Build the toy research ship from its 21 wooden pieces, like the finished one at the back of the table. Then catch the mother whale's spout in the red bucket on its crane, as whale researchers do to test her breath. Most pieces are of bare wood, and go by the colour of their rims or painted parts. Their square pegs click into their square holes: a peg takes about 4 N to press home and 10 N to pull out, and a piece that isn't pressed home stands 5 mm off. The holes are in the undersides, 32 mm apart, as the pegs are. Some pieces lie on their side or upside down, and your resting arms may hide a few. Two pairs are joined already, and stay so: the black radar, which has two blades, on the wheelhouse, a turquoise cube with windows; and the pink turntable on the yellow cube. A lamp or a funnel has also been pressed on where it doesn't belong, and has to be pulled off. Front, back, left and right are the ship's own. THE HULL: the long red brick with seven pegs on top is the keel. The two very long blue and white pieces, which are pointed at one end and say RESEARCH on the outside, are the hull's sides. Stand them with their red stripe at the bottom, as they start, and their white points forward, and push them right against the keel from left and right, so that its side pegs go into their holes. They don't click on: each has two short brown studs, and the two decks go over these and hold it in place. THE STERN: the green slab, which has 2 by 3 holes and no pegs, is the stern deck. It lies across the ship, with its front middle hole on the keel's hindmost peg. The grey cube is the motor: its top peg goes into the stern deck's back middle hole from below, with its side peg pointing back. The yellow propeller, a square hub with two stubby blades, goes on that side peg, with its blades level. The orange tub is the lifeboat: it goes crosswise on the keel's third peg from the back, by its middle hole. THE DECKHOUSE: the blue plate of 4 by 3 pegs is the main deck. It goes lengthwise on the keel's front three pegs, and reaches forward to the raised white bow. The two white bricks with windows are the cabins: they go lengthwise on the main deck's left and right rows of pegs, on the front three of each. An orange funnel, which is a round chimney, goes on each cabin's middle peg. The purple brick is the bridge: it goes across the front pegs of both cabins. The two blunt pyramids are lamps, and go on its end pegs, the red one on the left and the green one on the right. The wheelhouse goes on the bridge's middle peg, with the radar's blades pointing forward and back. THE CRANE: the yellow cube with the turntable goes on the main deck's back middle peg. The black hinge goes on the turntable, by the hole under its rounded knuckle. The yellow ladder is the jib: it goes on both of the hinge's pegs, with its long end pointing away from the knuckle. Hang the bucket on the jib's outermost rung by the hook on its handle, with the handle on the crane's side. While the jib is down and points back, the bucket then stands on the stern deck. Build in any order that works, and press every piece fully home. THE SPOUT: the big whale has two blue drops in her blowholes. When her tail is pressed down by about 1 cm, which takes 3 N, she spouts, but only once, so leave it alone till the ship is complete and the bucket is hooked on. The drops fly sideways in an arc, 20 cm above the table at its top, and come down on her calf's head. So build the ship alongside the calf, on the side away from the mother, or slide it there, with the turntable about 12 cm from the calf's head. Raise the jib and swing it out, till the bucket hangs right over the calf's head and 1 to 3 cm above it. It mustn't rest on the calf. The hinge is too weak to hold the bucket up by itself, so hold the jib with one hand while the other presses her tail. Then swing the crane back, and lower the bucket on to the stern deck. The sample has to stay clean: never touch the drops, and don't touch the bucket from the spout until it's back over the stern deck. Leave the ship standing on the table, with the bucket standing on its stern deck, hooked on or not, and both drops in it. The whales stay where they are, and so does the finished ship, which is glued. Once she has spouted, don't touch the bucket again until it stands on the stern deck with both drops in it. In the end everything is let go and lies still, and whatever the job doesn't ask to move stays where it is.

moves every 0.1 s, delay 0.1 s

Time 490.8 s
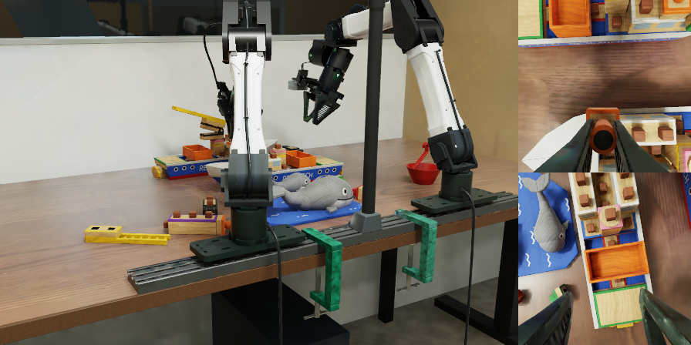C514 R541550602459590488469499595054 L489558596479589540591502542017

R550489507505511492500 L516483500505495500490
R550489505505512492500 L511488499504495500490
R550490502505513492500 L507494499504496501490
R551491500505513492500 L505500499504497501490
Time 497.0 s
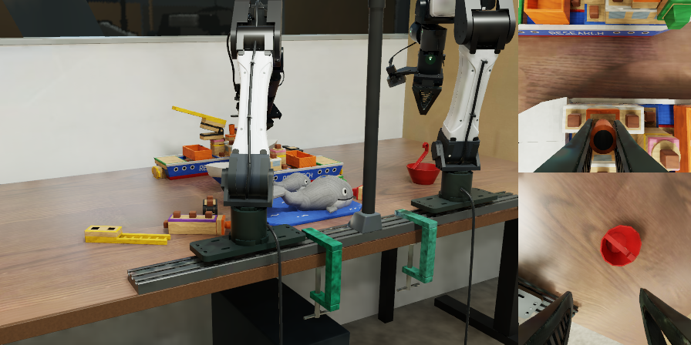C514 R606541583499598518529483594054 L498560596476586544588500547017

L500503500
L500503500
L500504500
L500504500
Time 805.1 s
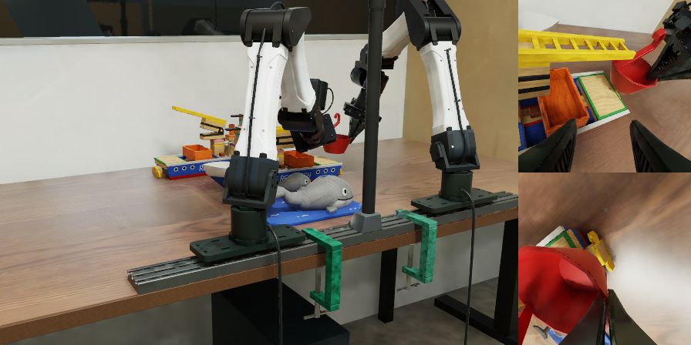C514 R565568615464593503593536492004 L539560587518536591595469494045

R492500497 L508498505504504506500
R492498497 L507498505503504505500
R493498497 L507498505503503505500
R493497498 L507498505503503504500
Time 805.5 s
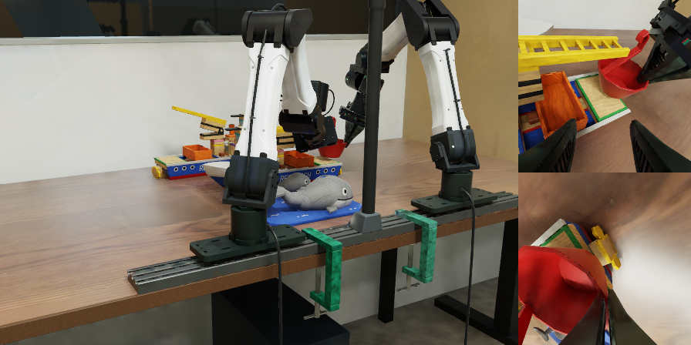C514 R562570613464593502593536491004 L540560587519535592596475490045

R494496498 L507498505503503504500
R495495499503501499497 L506498505502503503500
R498495500503501499497 L506497504502502502500
R500493502503501499497 L506496504502502501500
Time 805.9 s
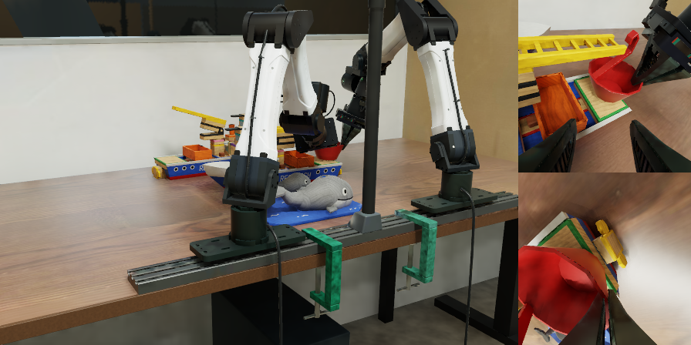C514 R559571612464593502593536490004 L541560588520535592597479488045

R502492503503501499497 L505497504
R502492503503501500497 L505497504
R502492504503501500497 L504498503
R501492503503501500497 L503498501
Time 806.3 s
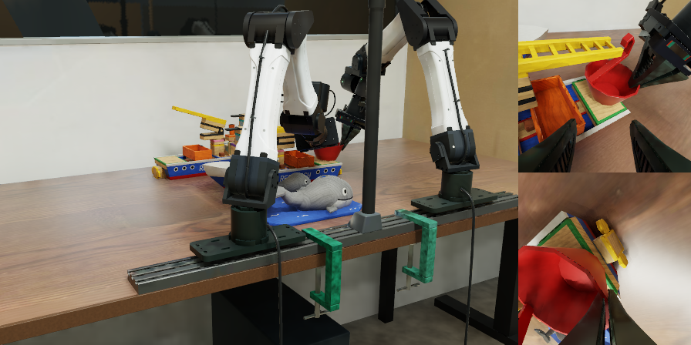C514 R559571612464593502593536490004 L542560589520534592597479486045

R501492503503501500497 L502499501
R501492503503500500497
R500494502
R500497501
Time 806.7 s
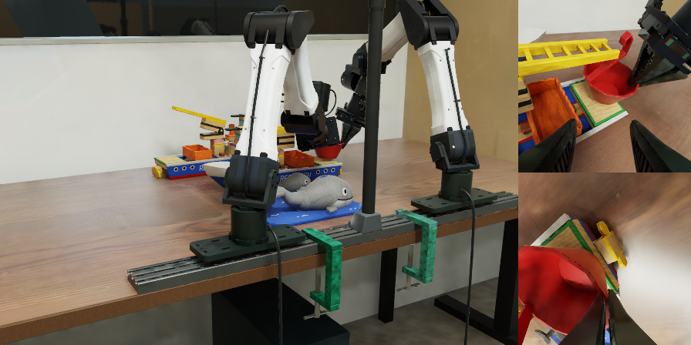C514 R560570612464593504593536490004 L542560589521534592597479486045

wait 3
R496499499
R492499498
R489499496
R487499495
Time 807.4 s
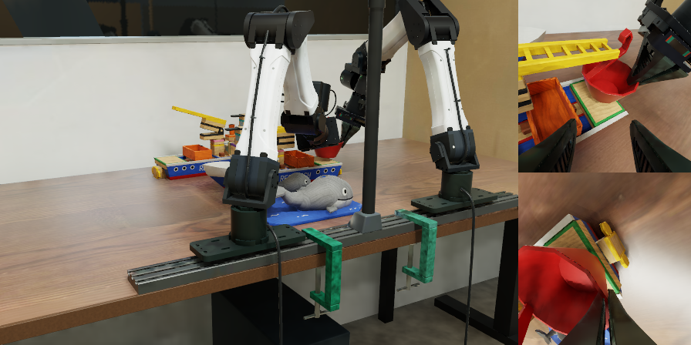C514 R559569612464593504593536491004 L542560589521534592597479486045

R489499495
R491500496
R493500496
R493501496
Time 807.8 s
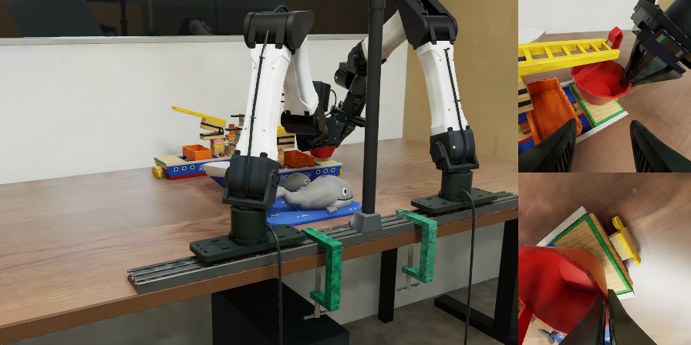C514 R555569611464593505593536491004 L542560589521534592597479486045

R493501495
R493501495
R495502495
R497504497
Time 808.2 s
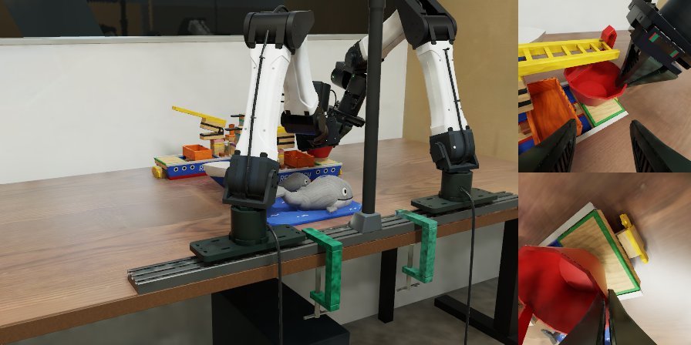C514 R553569610464593505593536491004 L542560589521534592597479486045

R499506497
R500507497
R500508497
R501509497
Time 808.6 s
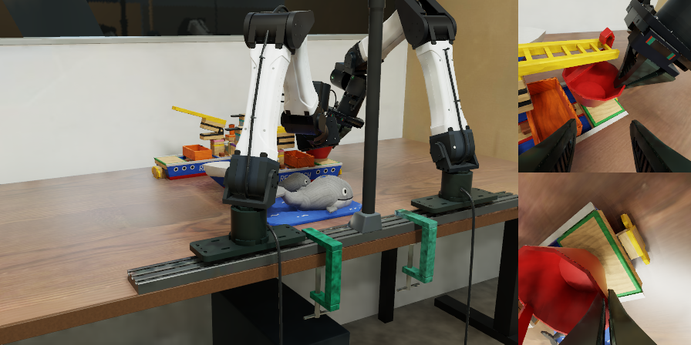C514 R553570610464593506593537491004 L542560589521534592597479486045

R501509498
R502510497
R501508498
R501507497
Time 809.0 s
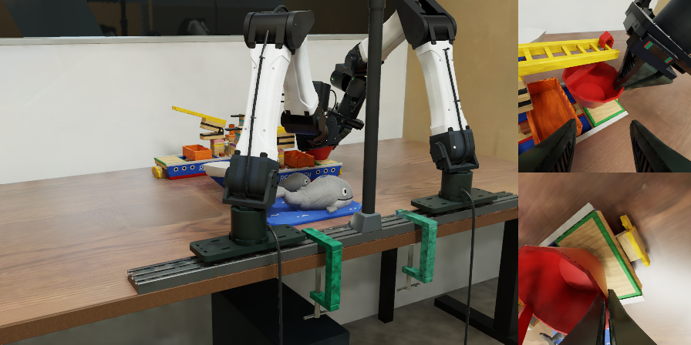C514 R553571610464593506593537491004 L542560589521534592597479486045

R501507498
R501507498
R501507498
R501506498
R501506498
R501506498
R501505499
R500504499
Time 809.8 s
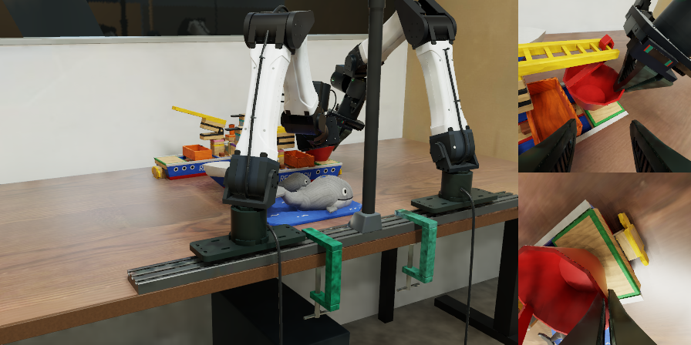C514 R553571610464593505593536491004 L542560589521534592597479486045

R500504500
R500503500
R500502500
hold
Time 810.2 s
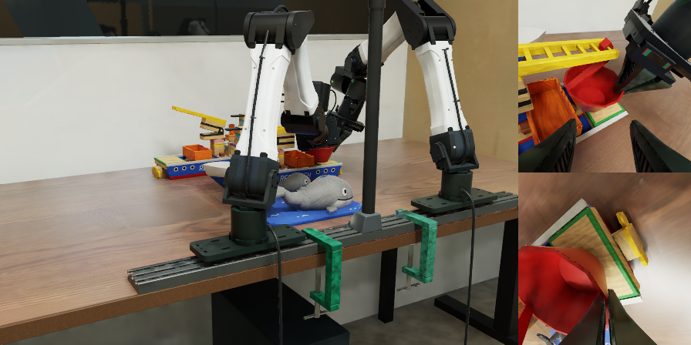C514 R553572610464593505593536491004 L542560589521534592597479486045

hold
R500501500500500500523 L500500500500500500460
R500501500500500500523 L500500500500500500460
R500501500500500500515 L500500500500500500479
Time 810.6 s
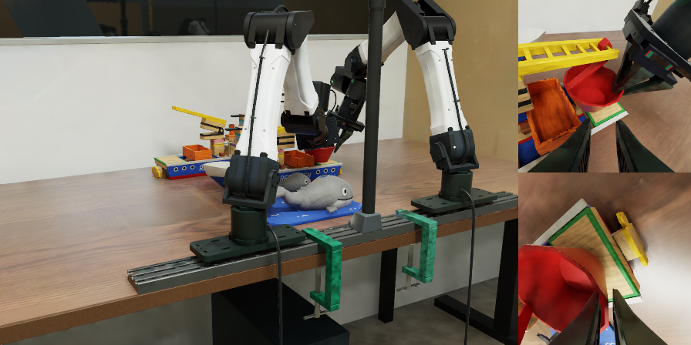C514 R553572610464593505593536491018 L542560589521534592597479486011

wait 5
R502496500 L498499498498499498500
R503493500 L496499497497498497500
R504489500 L492496494493496493500
R504485501 L488491491491494489500
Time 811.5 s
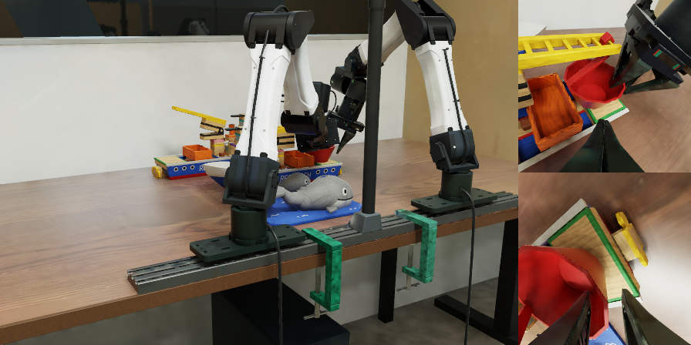C514 R553572609465593504593536490026 L542562588520537591597479487000

R505479503 L483480488490492484500
R505472506503500502500 L481470487491490480500
R507463509505500502500 L478470485491487479500
R509455509506499503500 L475475484490485479500
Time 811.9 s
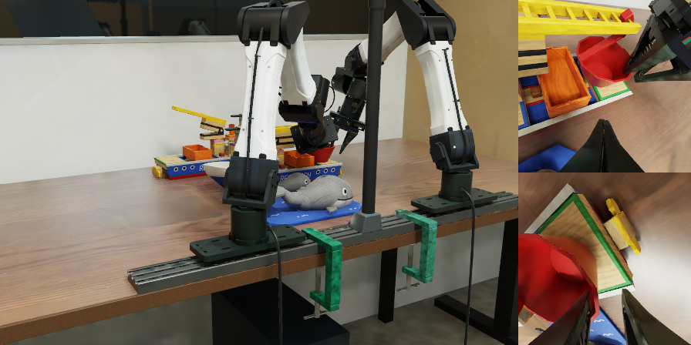C514 R556571607467594499594533487026 L538561582519551584594465500000

R509444509508496504531 L477478482490485480500
R508436508509494504531 L477480482491486481500
R505441508510494505514 L481481486494488484500
R498452508511487505500 L479483483493487484500
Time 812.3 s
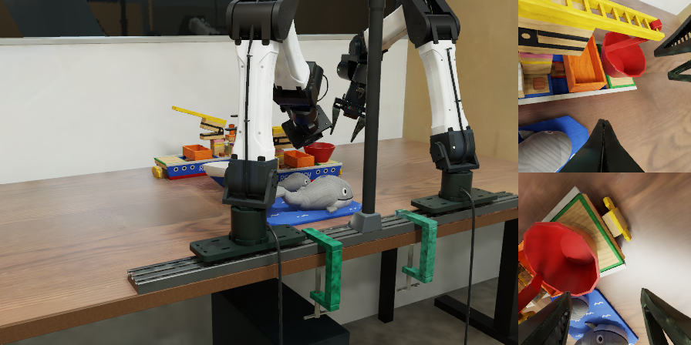C514 R559559608467594499594533490056 L533558576517559579586452517000

R494462506511480505500 L477486477490485484500
R490469505512475505500 L475484473489483482500
R488476505512473505500 L476483472490482482500
R488482503511472504500 L476484470490481482500
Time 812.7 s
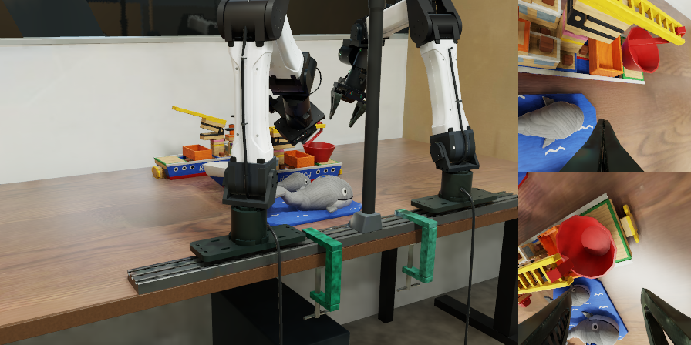C514 R558552609464593501593536507056 L528557569515568572578447534000

R487486502510471503500 L477487468489480482500
R486488501510470504500 L477488466489479483500
R484487500511469504500 L477488465490479483500
R484486500511469505500 L478489465490478484500
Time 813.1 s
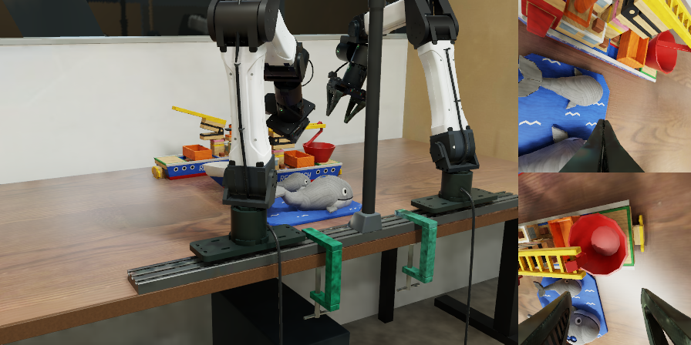C514 R555550610462593498587536533056 L522554557512576563562444555000

R484486500511469505500 L479490463490478484500
R484487499510469505500 L480493461489478485500
R484487499510469505500 L480493460490477486500
R483487499511470506500 L481494459490477486500
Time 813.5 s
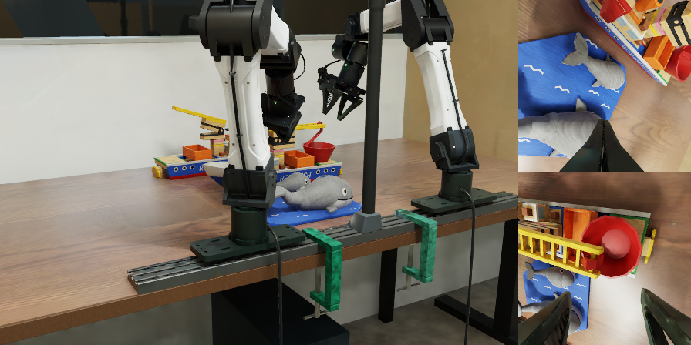C514 R552548610461592495574535558056 L517552544511583554542447574000

R484487499511470507500 L482496459490476487500
R487488498508478505500 L486499472493482490500
R487489498508477505500 L488504472493482491500
R486489497509476506500 L486510465491481491500
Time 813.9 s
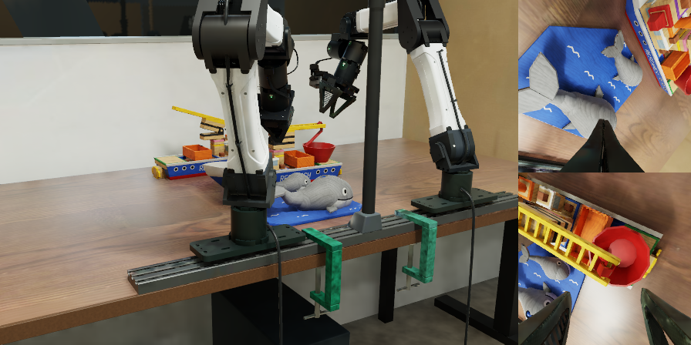C514 R549547610459591492555531578056 L513550533510588547520452585000

R485488497510473507500 L487521466491483492500
R484487496510471507500 L489531473493486494500
R484487496510470507500 L492538481494490497500
R484488497511470508500 L493537487496493498500
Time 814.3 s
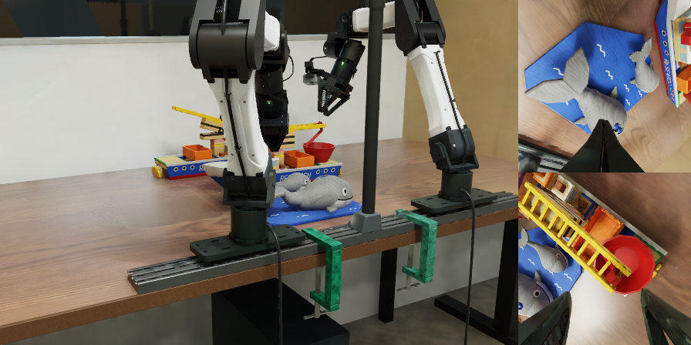C514 R546546610458590489533527591056 L511556526510590542506457590000

R484489496511470508500 L493525490497495499500
R484488496511470508500 L494516490497496499500
R484488495511470509500 L494509492498497500500
R484488495511471509500 L494508493498497500500
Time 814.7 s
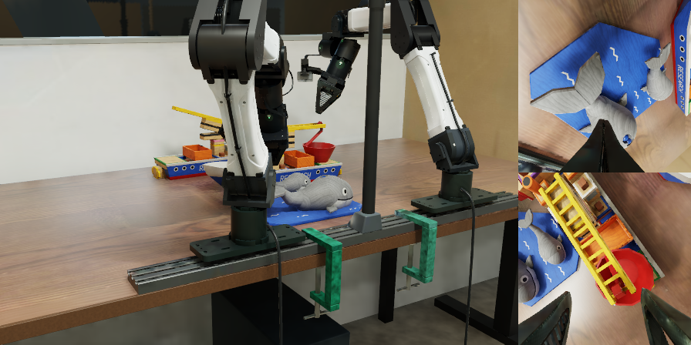C514 R543545610457589486509520598056 L511560525510590542504458591000

R485489494510471509500 L494508493498497500500
R484489494510471509500 L494508493498497500500
R484489494510471510500 L495506494
R485489494511471510500 L497503496
